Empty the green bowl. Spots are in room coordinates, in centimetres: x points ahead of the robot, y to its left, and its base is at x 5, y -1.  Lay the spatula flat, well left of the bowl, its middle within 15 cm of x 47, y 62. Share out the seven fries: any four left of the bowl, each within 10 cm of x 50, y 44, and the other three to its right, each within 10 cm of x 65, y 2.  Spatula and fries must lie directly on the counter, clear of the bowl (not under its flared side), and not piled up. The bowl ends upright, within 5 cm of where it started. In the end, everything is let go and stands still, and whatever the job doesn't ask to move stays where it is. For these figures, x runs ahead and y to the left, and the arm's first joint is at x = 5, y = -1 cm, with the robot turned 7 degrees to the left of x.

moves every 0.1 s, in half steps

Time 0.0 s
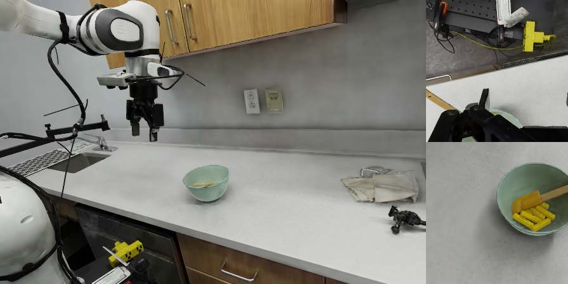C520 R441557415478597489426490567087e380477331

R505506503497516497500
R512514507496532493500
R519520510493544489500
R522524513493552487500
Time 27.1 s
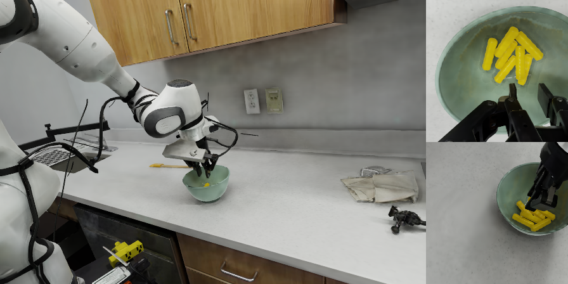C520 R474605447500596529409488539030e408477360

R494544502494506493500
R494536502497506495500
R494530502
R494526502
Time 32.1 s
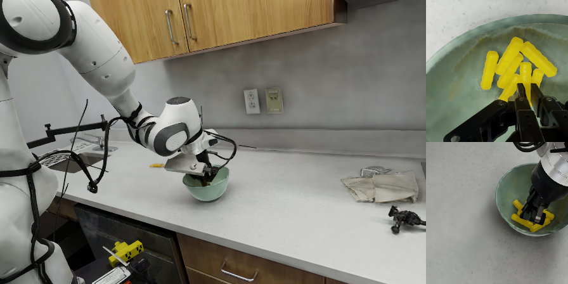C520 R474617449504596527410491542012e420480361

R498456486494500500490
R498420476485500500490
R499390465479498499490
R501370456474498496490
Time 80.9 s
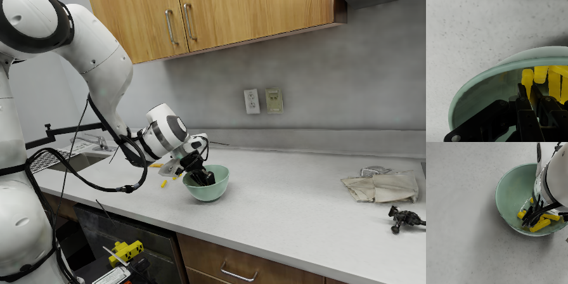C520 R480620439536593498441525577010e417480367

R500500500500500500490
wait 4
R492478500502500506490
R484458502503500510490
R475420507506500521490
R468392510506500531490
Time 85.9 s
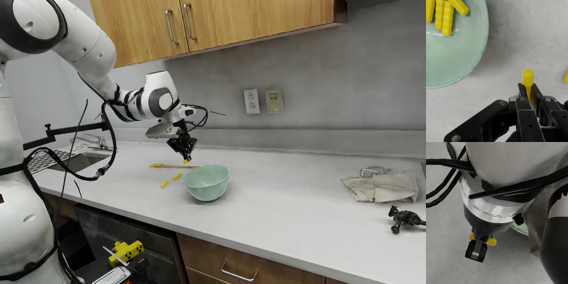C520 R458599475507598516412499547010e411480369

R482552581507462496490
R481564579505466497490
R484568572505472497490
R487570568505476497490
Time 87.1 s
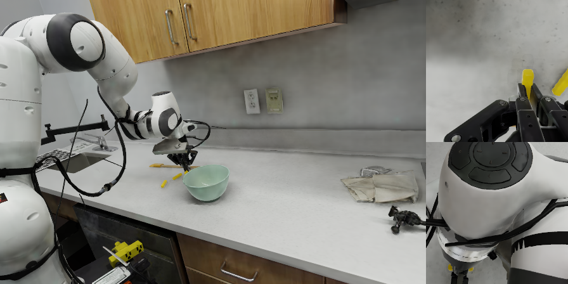C520 R452617488504598521403498526010e421489382

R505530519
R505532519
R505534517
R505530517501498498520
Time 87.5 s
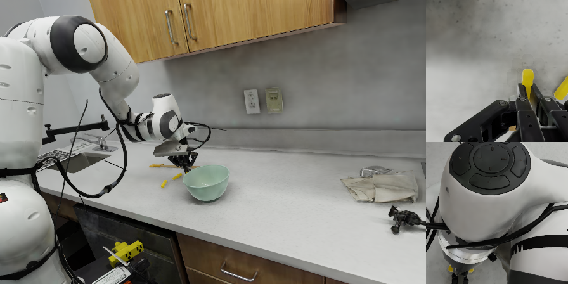C520 R452619488504598520403499525010e421489383

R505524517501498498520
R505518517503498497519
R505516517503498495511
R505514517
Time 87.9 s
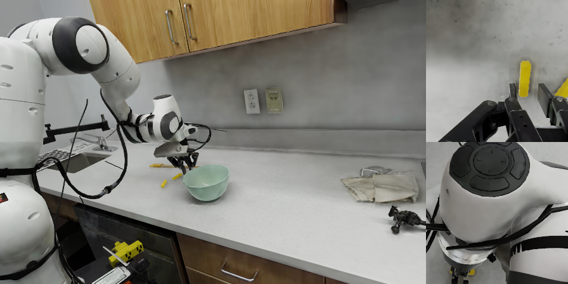C520 R452620489504598521403498525030e422490384

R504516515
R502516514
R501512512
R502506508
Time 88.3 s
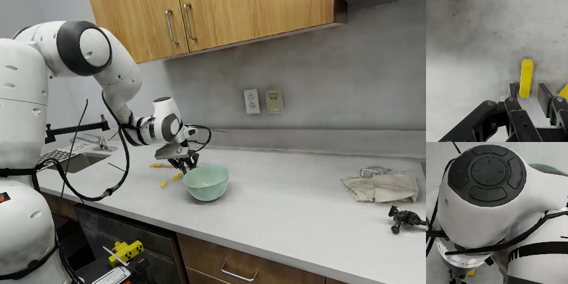C520 R453622490505598521403500524030e422491386

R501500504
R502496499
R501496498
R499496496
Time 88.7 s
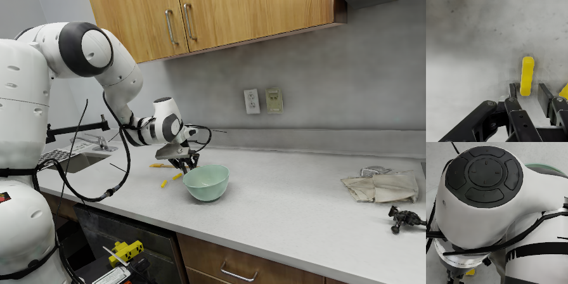C520 R453622491506597522403500524030e423492386

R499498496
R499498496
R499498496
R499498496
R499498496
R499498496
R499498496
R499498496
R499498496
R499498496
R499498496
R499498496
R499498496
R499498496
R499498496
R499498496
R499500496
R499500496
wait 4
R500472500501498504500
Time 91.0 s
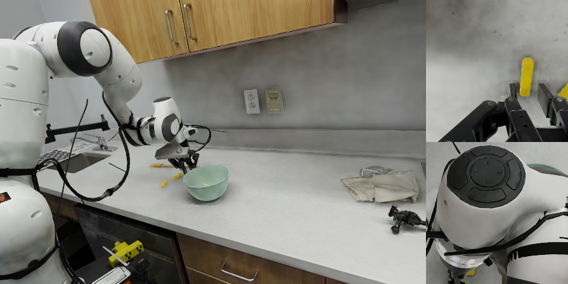C520 R453622491506597522403500524030e422491386

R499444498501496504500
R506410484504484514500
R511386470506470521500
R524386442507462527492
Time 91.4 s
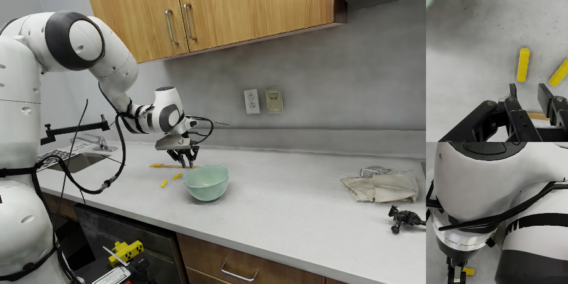C520 R454610489498597523402494518029e421487379

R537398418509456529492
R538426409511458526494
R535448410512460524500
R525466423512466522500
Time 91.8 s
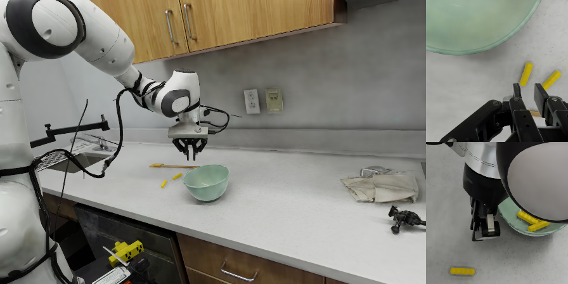C520 R461599476484596523402483502021e420482369

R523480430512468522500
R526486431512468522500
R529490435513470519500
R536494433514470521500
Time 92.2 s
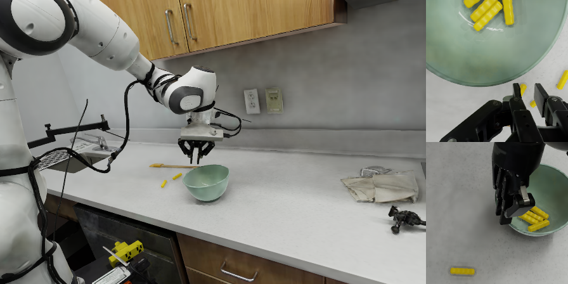C520 R465598463471593521404473488021e420481365

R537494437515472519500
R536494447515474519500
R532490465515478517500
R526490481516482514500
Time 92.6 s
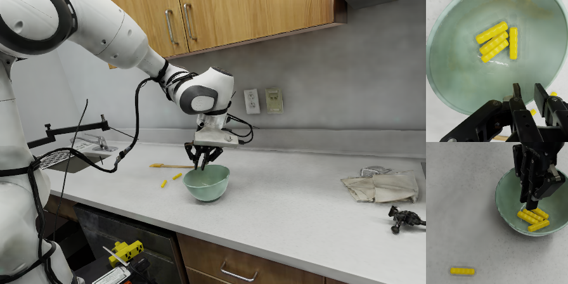C520 R470599450461590518409466476021e422481362

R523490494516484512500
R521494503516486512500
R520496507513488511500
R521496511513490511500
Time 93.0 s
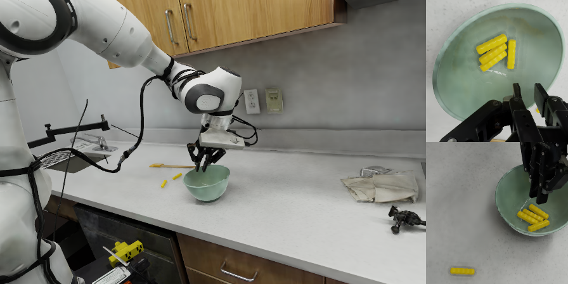C520 R472598445457589517412463471021e423481361

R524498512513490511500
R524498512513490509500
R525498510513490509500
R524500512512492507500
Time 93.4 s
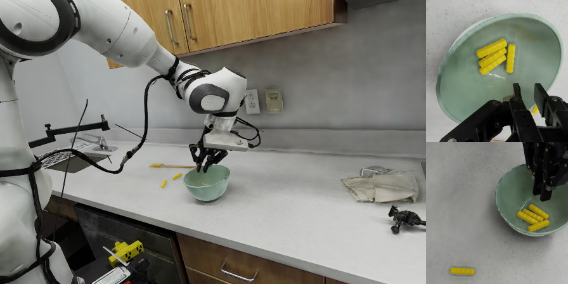C520 R473598442454587517414461468021e425482361

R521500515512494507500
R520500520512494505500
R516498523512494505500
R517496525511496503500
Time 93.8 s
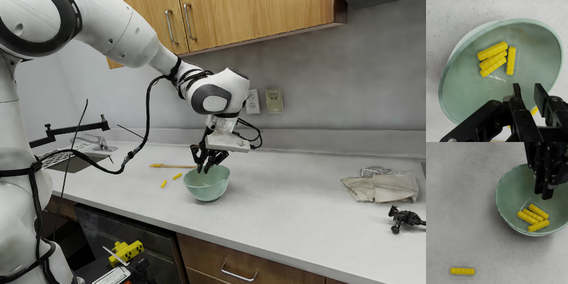C520 R474598441453587517414460467021e426482360

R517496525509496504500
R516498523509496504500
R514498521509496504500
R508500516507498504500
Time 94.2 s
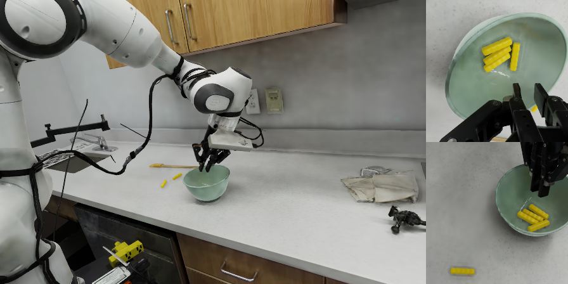C520 R475598443453586518415461464021e428483361

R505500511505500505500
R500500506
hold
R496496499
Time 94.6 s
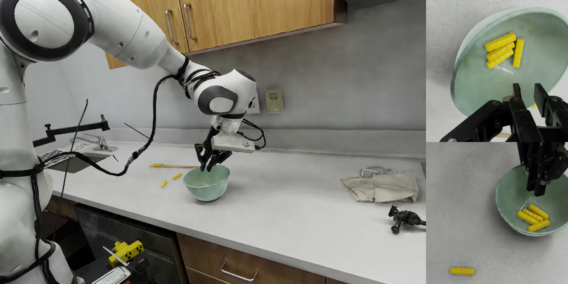C520 R476598445451585520416460463021e430484361

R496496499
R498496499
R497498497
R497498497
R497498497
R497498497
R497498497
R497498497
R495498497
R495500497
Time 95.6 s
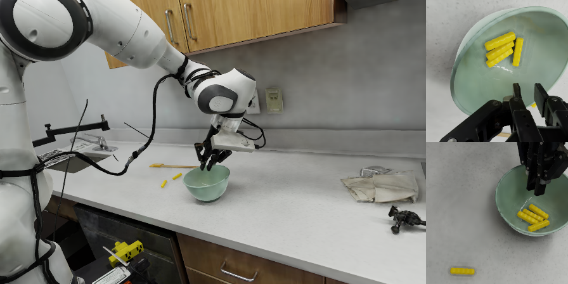C520 R476598445451585520416460463021e430484361

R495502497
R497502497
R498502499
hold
